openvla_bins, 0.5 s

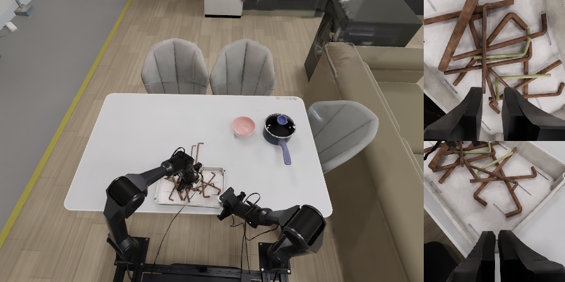R 50 271 1013, -48 -1 88, 72 -58 39, 2. L -89 198 1039, 9 55 83, 58 -71 41, 19. Camera 1045, 0 -56 -83

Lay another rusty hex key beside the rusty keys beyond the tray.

128 128 128 128 128 128 8 128 128 128 129 129 128 63
